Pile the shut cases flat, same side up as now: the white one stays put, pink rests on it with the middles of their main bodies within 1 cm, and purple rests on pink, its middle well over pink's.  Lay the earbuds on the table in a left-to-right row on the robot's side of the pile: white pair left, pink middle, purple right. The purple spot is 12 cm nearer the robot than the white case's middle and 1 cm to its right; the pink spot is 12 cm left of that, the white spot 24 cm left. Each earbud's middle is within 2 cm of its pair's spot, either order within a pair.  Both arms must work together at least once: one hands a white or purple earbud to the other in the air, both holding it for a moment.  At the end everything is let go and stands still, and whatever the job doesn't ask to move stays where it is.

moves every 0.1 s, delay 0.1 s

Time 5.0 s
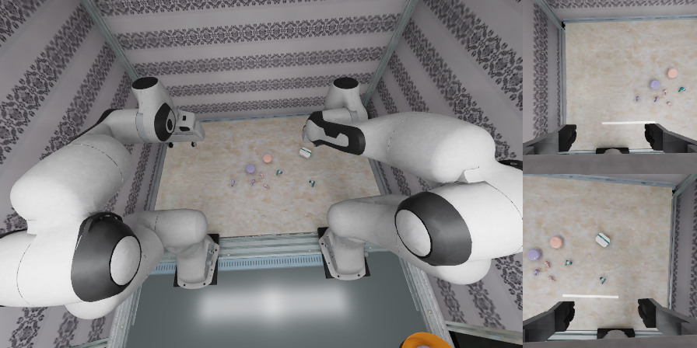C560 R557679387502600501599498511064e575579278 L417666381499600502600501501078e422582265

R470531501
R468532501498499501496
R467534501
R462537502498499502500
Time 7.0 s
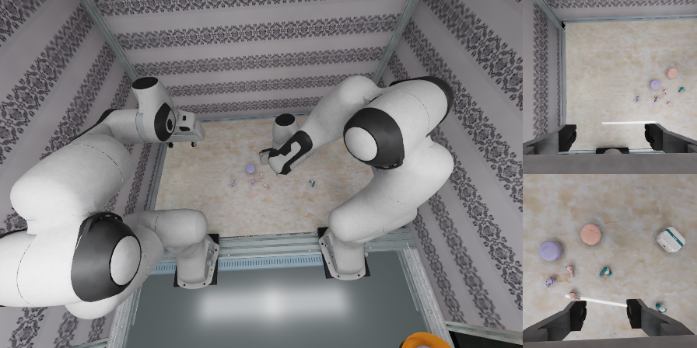C560 R514716388500600501597500523043e561580327 L417666381499600502600501501078e422582265

R469531504
R469534505498498500494
R471534506499498499494
R470534507
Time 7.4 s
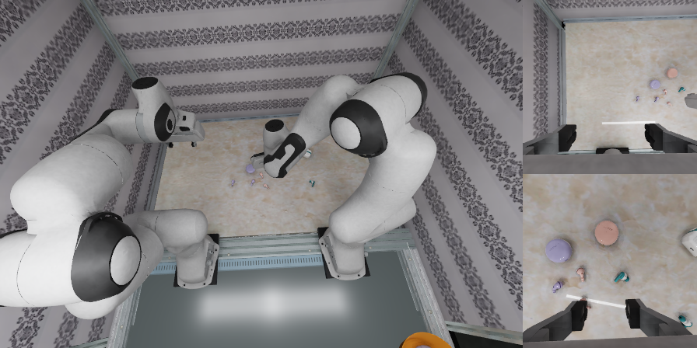C560 R504723388500600500597500526036e556584336 L417666381499600502600501501078e422582265

R472533506499498499505
R475530505
R480526506
R484523506500499500500
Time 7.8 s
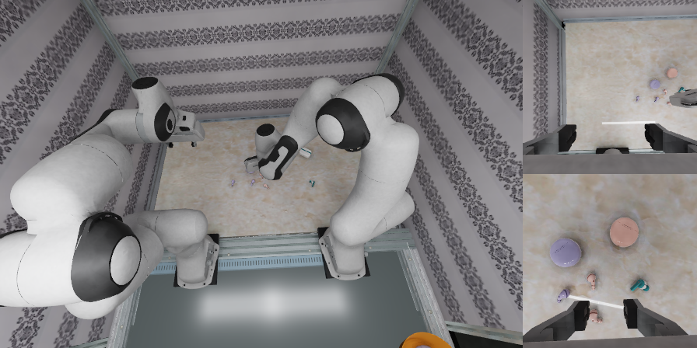C560 R497730389500600500596500528036e551589343 L417666381499600502600501501078e422582265

R487520505
R489517504
R490516503501499499500
R490515503
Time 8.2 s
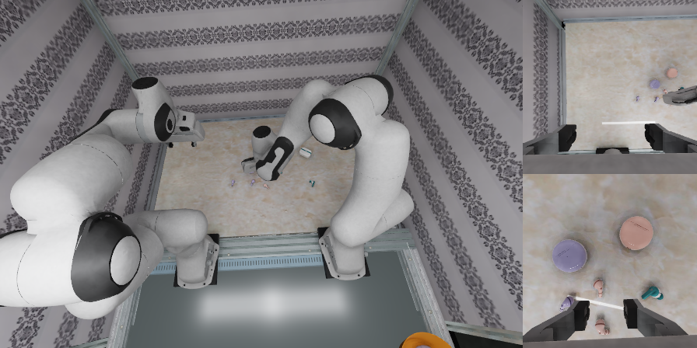C560 R493733389500600499596500529036e548592346 L417666381499600502600501501078e422582265

R490515503
R491515503
R494513503
R496512503
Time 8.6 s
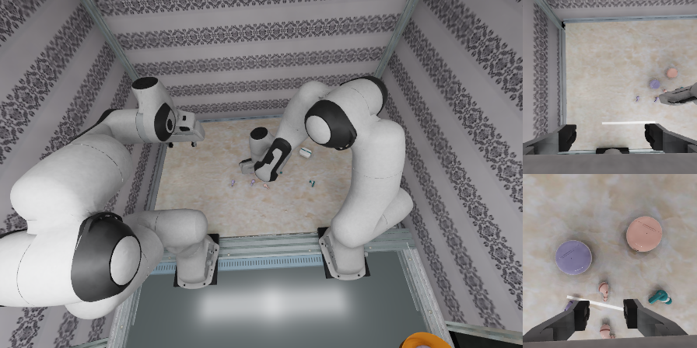C560 R491735390500600500596500529036e546593347 L417666381499600502600501501078e422582265

R498510502
R499509502
R499509502
R499509502
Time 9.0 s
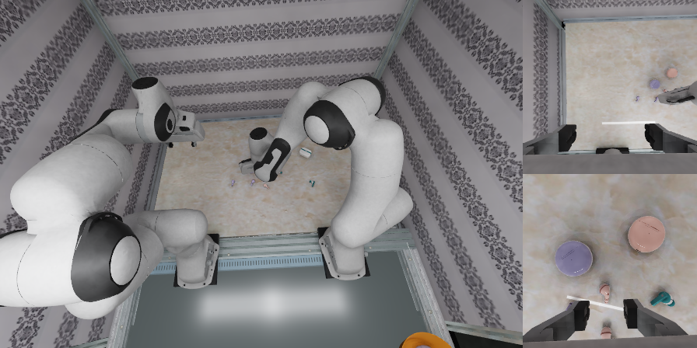C560 R491735390500600500596500529036e545594348 L417666381499600502600501501078e422582265

R498508501
R498506501
R498503501
hold
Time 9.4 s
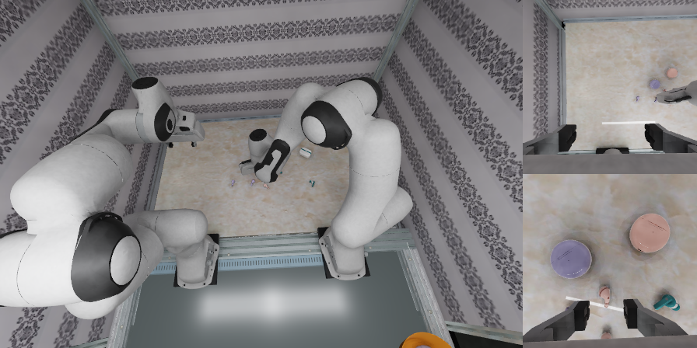C560 R490737390501600500596499529036e544595349 L417666381499600502600501501078e422582265

hold
R501498500
R501498499
R501498499
R501498499
R501498499
R501498499
R501498499
R501498499
R500504499500495500500
R500509499500492500500
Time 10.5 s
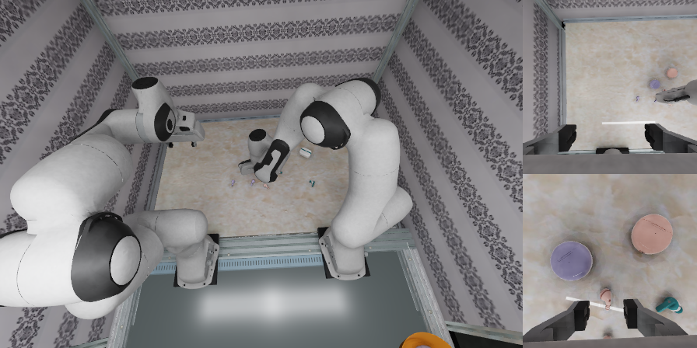C560 R490738390501600500596499530036e544596349 L417666381499600502600501501078e422582265

R499512499499491500500
R499515500499491501500
R498514501499493501500
R499515501499495501500
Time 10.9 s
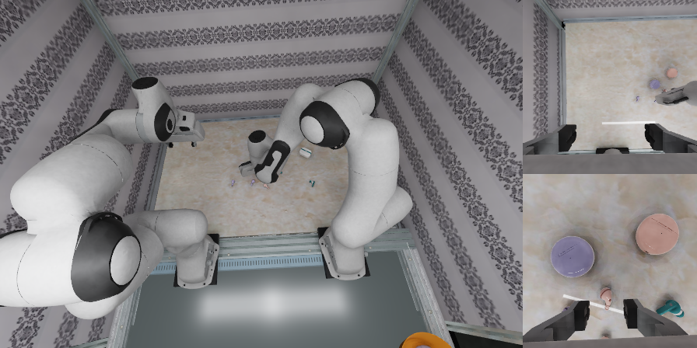C560 R490739390501600501593499535036e544597350 L417666381499600502600501501078e422582265

R499515502499496501500
R499515503500497501500
R498514503
R498512503
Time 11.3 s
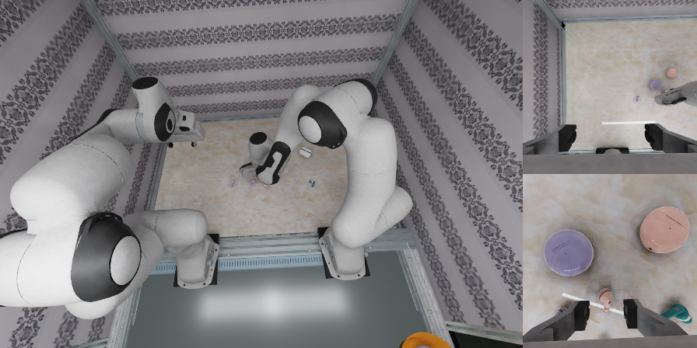C560 R490741389501600500593499537036e543598351 L417666381499600502600501501078e422582265

R497511502
R497509503
R497508503
R497507503499498500495
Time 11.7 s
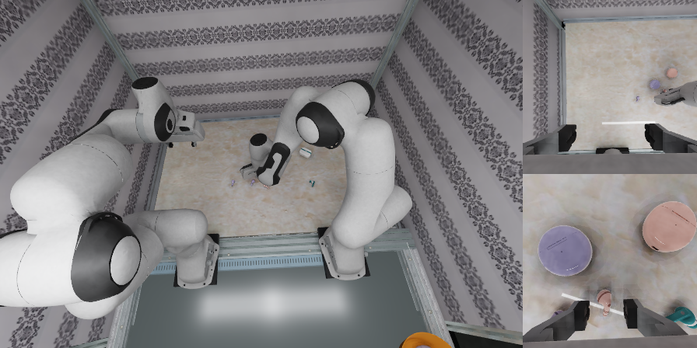C560 R491743389501600501593499538036e542599352 L417666381499600502600501501078e422582265

R497507503499498500495
R498506503499498500494
R498506503499498500494
R499505502499499500494
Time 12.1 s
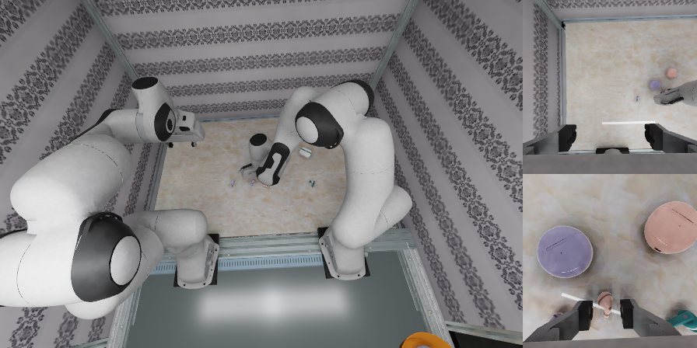C560 R490744389500600500592499539025e542599352 L417666381499600502600501501078e422582265

R500503501500500500494
R500501501500500500494
R501499500500500500494
R501498500500500500495
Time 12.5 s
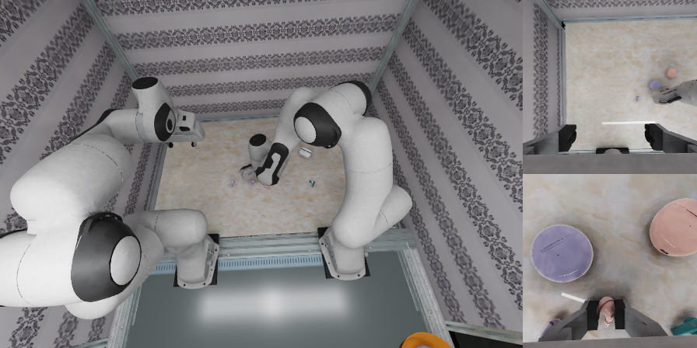C560 R490745390501600500592500539015e541601353 L417666381499600502600501501078e422582265

R501498500500500500495
R501498500500500500495
R501498500500500500507
hold
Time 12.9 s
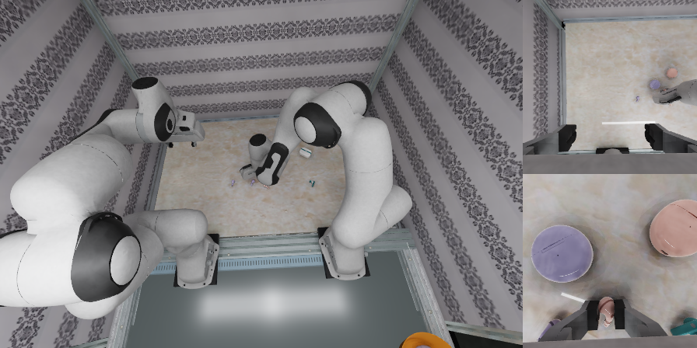C560 R490745390501600500592500540015e541601353 L417666381499600502600501501078e422582265

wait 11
R500500498
R500500498
R501500498
R503494495
R505487493
R505476494
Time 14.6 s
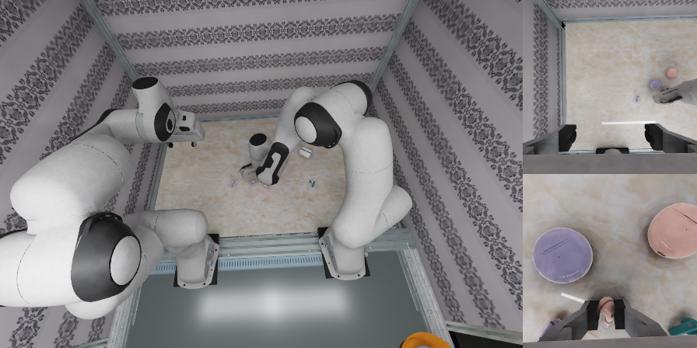C560 R490744390500600500592499540015e542600353 L417666381499600502600501501078e422582265

R505466496
R512469497500508500500
R519475498500516500500
R528486497499522501500
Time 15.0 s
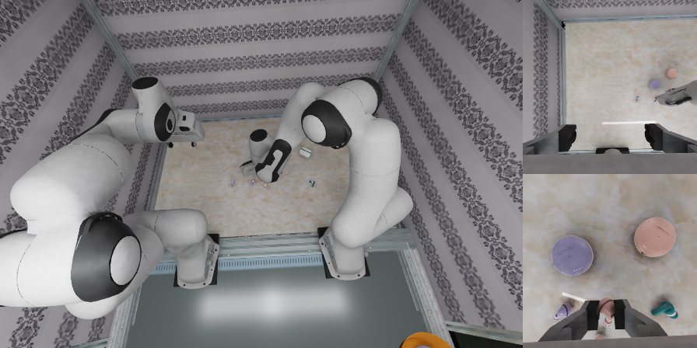C560 R492737390501600501593499537015e545595349 L417666381499600502600501501078e422582265

R532494496499527501500
R535498497500529500500
R535500498501529501500
R534499499501530501500
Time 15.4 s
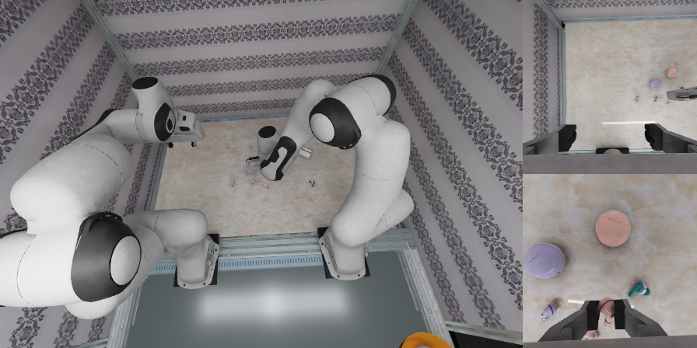C560 R501734391501600499599499514015e549591346 L417666381499600502600501501078e422582265

R533498499501530501500
R532497499501530501500
R532497500501530501500
R533497500502530501500
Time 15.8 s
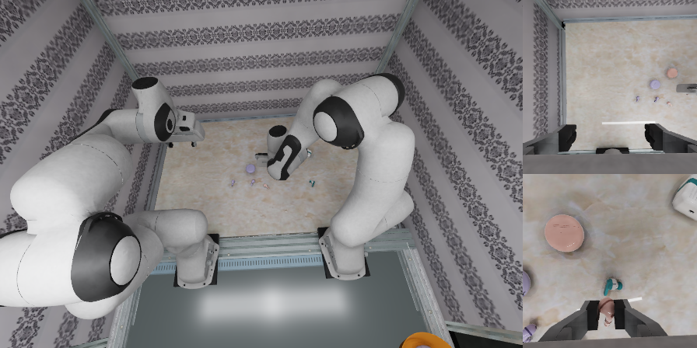C560 R512735391502600499599498486015e551590344 L417666381499600502600501501078e422582265

R533497500502530501500
R530500500502527501500
R526503500502524501500
R516509500502517501500
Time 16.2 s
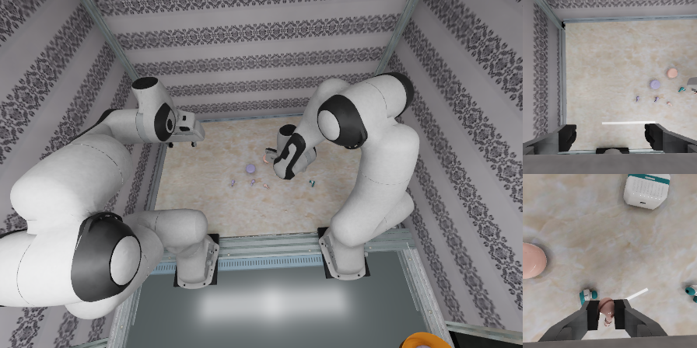C560 R522735392502600499591498460015e554588343 L417666381499600502600501501078e422582265

R508514500501510501500
R501513500501506501500
R498516500501504501500
R497518501501504501500
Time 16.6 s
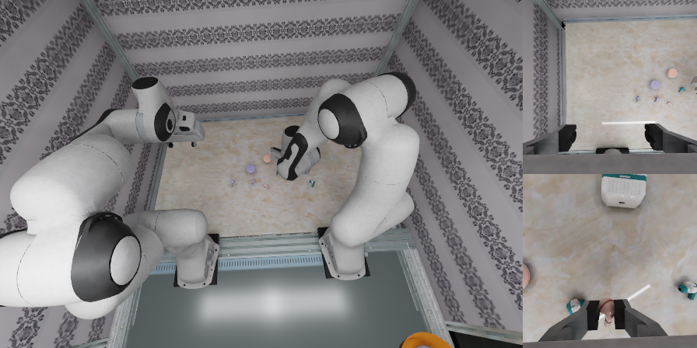C560 R525736391501600499588498452015e554589344 L417666381499600502600501501078e422582265

R497519501501503501500
R497519501501503501500
R496519502
R496517503
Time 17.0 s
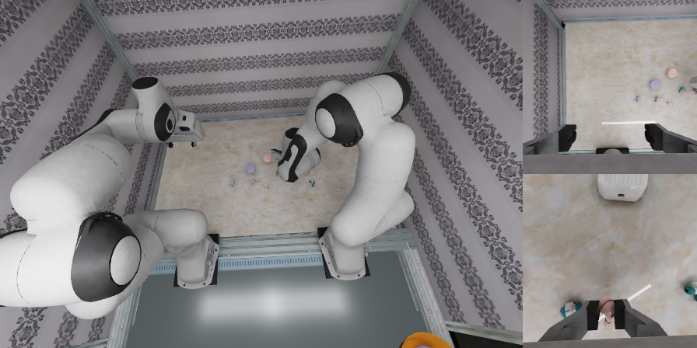C560 R526739391501600499587499451015e553590346 L417666381499600502600501501078e422582265

R496516503
R496516503
R495514504
R495512505
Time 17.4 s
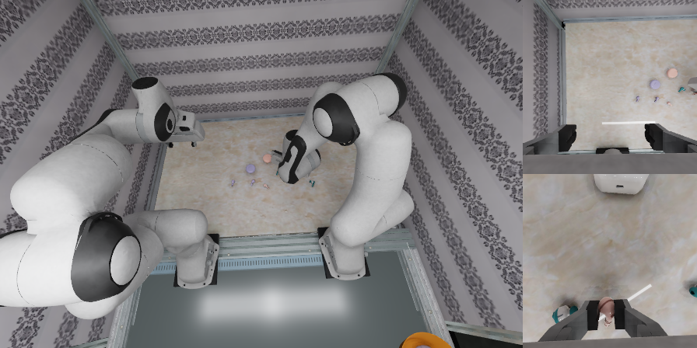C560 R526741390501600499587499451015e552591348 L417666381499600502600501501078e422582265

R494510505
R494509506
R494509506
R494509506
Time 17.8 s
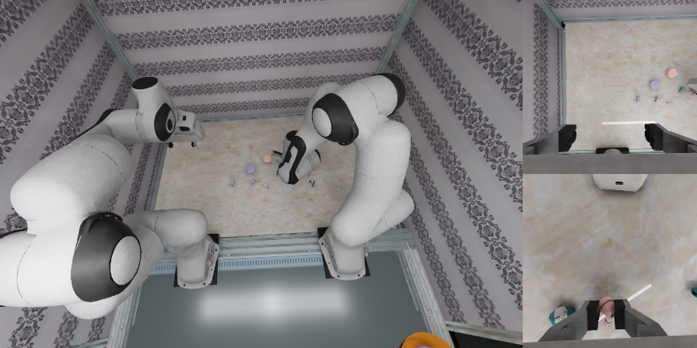C560 R526741390500600499587499451015e552592348 L417666381499600502600501501078e422582265

R495508505
R496507503
R498505502
hold
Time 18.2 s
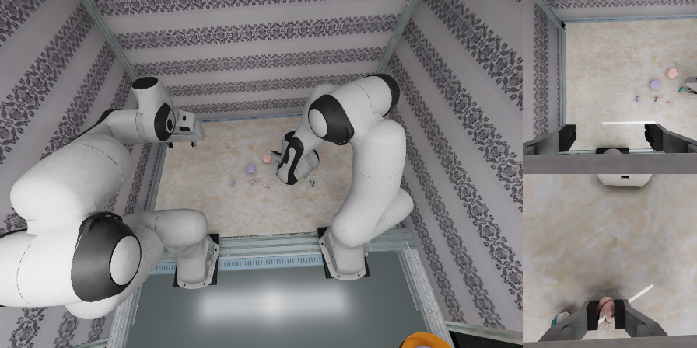C560 R525744391500600500586500449015e550594350 L417666381499600502600501501078e422582265

hold
R501497500
R501497499
R501497499
R501497499
R501497499
R501497499
R501497499
R501497499
R501497499500500500514
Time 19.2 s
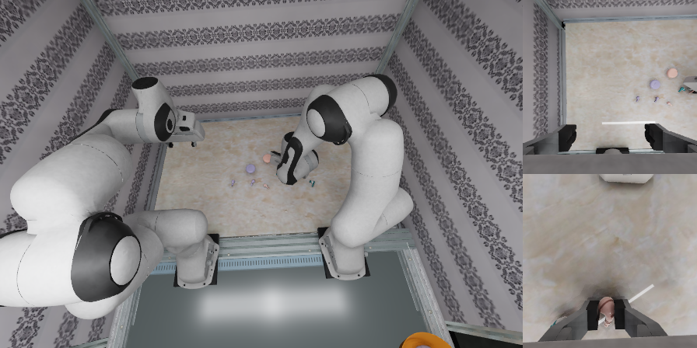C560 R525744392500600500586500449015e550595351 L417666381499600502600501501078e422582265

R501497499500500500508
R501498498500500500505
R501498498
R502499497
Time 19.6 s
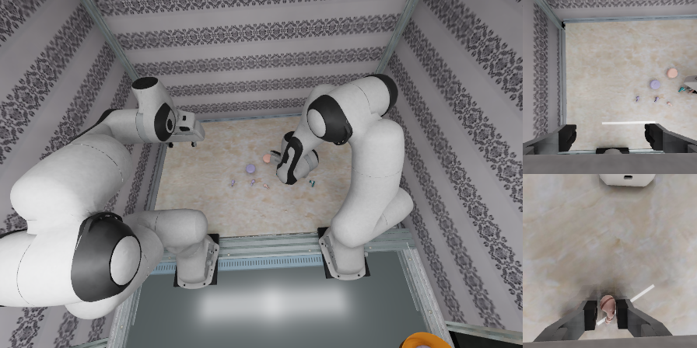C560 R524744392500600501586500449021e550594350 L417666381499600502600501501078e422582265

R501499498
R501500498
hold
R502494497
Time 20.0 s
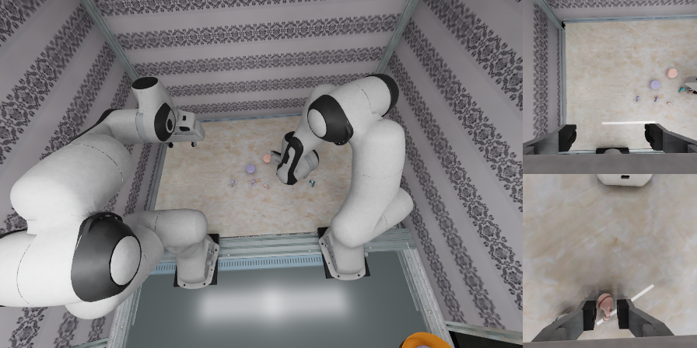C560 R525744391500600500586500449022e550594350 L417666381499600502600501501078e422582265

R503487495
R505477495
R506468495
R518474489499500500511
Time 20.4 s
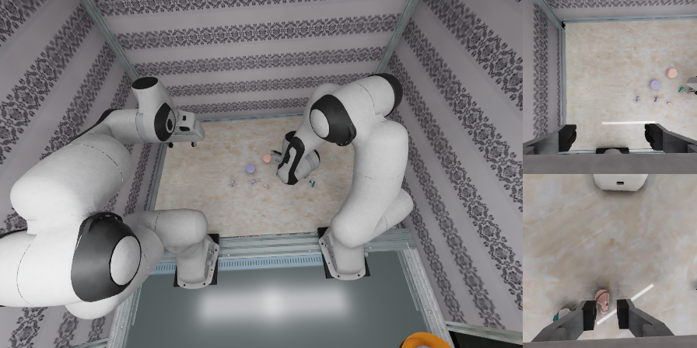C560 R526741391500600501586500448022e552592348 L417666381499600502600501501078e422582265

R530482483499500500511
R536493479499500500506
R541500476499501500509
R539503478500501501509
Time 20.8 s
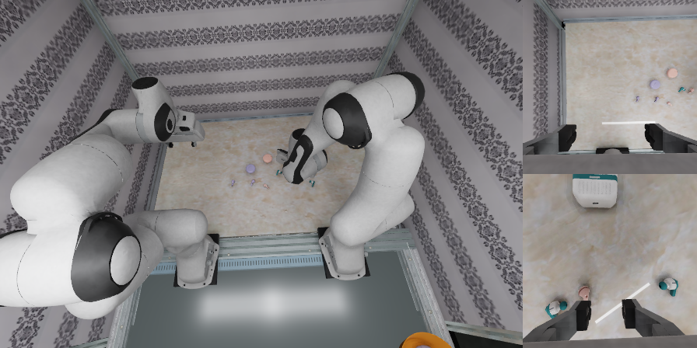C560 R534735387501600500585499447034e557587342 L417666381499600502600501501078e422582265

R536504481501500501506
R531503485
R521501491
R516500494501499501506
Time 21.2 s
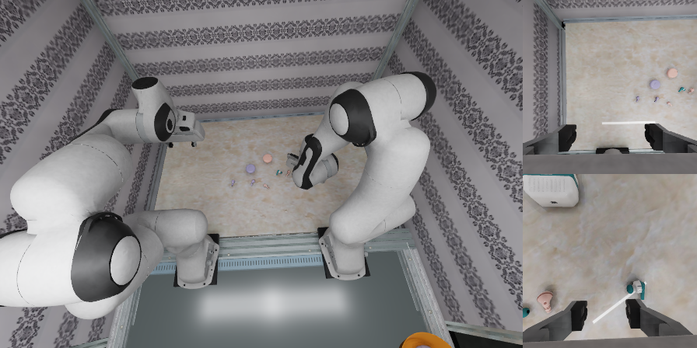C560 R544737380501600499584499445041e561586341 L417666381499600502600501501078e422582265

R513500496501499501506
R512500496501499501505
R511500496
R509500496
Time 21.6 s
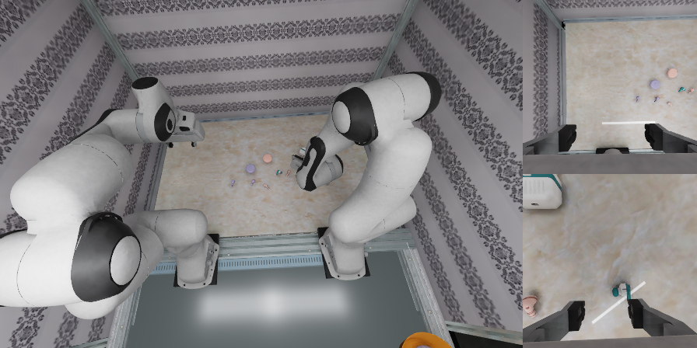C560 R549737378501600499583499444046e562585342 L417666381499600502600501501078e422582265

R509500497
R509500497
R510500498
R508499499
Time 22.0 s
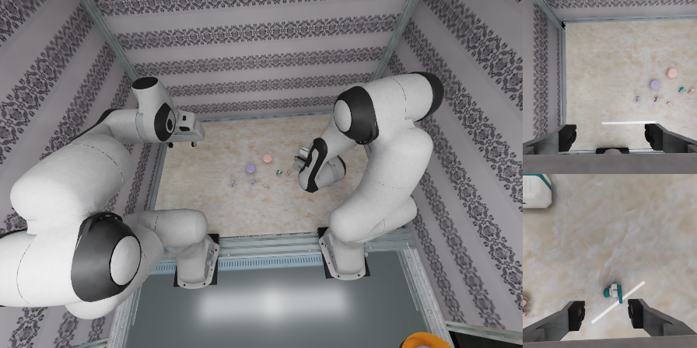C560 R551738377500600499583499444046e563585342 L417666381499600502600501501078e422582265

R505499501
R502499502
R501499503
R501499503
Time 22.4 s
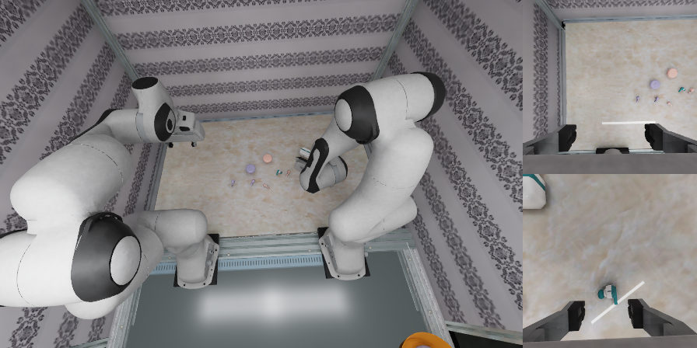C560 R553738376500600499583499444046e564585342 L417666381499600502600501501078e422582265

R501499502
R501499502
hold
hold
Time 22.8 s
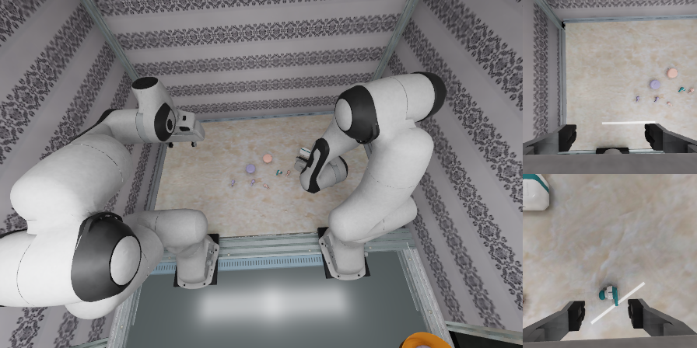C560 R553737377500600500584500445046e564585342 L417666381499600502600501501078e422582265

hold
hold
hold
hold
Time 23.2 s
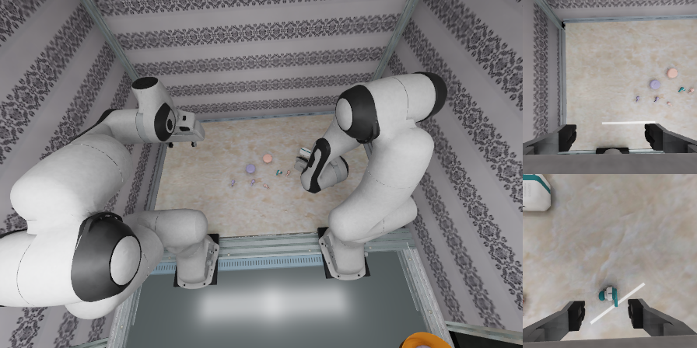C560 R553737377500600500584500446046e564585342 L417666381499600502600501501078e422582265

R500506499500498500500
R500510498500496500500
R501514498500495499500
R500517498499494499500
R499517498499496499500
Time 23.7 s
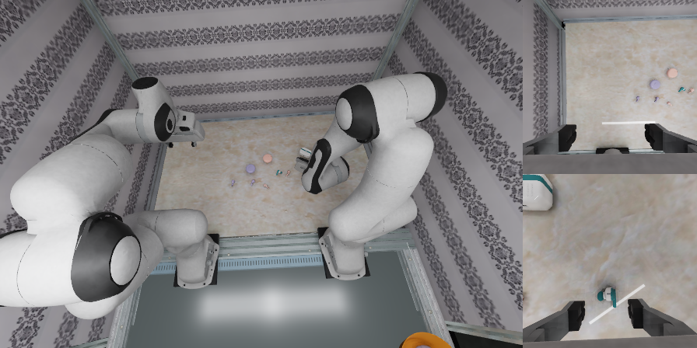C560 R554738377500600501586501448046e564585342 L417666381499600502600501501078e422582265

R498518499499497499500
R498519500
R498520501
R498518502
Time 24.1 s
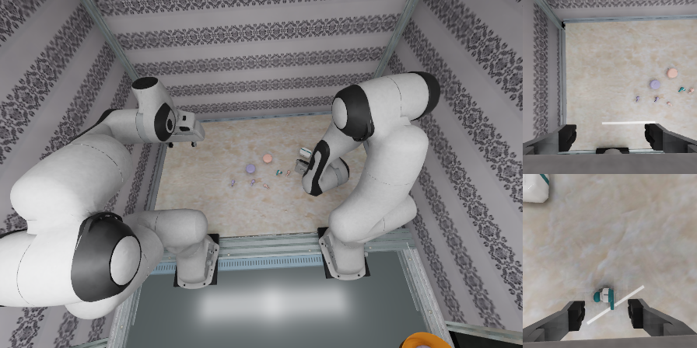C560 R554740376500600501587501451046e563587345 L417666381499600502600501501078e422582265

R498516503
R498515504
R497513505
R497513506
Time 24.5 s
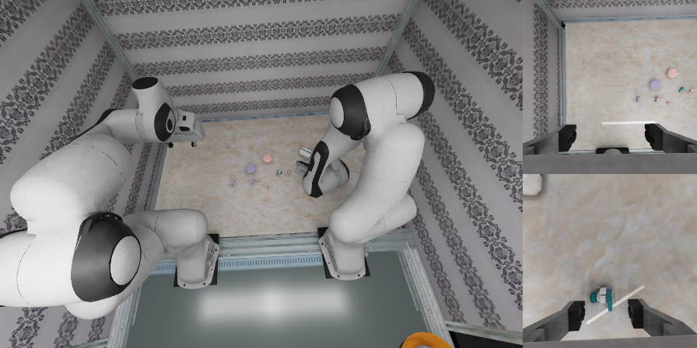C560 R554741375500600501587501451046e562588347 L417666381499600502600501501078e422582265

R497512506499499499495
R497512506499499499495
R497512506499499499494
R497512505499500499494
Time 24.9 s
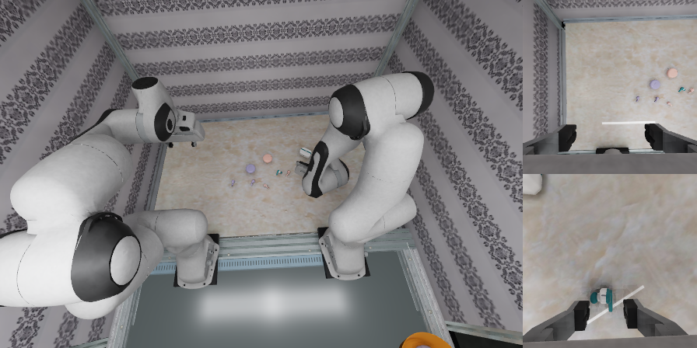C560 R554741375500600501587501451037e562589347 L417666381499600502600501501078e422582265

R498511505499500499494
R499509503499500499494
R500506501499501500494
R500502500500501500494
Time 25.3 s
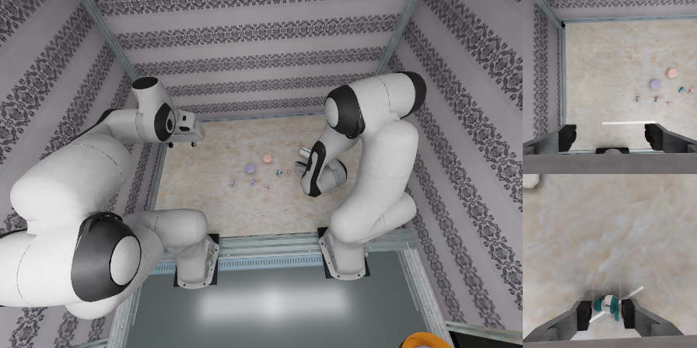C560 R553744376500600500588500452029e561591350 L417666381499600502600501501078e422582265

R500500499500501500494
R500500499500501500495
R500500499500501500495
R500500499500501500507
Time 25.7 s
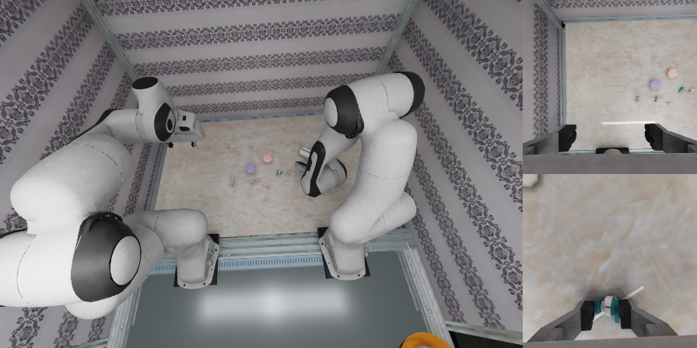C560 R553744376500600500588500452025e560591350 L417666381499600502600501501078e422582265

hold
hold
hold
R501493496
R502487493
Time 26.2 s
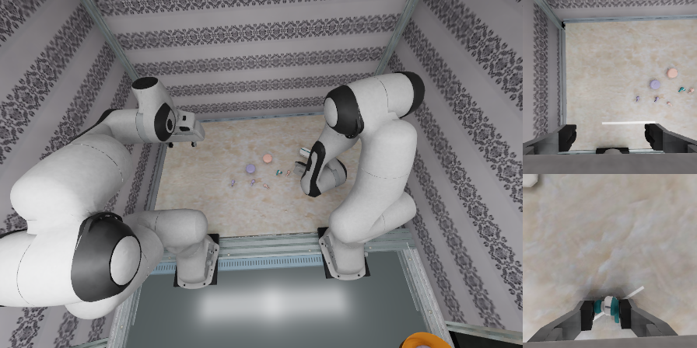C560 R553744376500600500588500452025e560591350 L417666381499600502600501501078e422582265

R499475494
R497463496
R482463501500502500500
R469466505500503501500
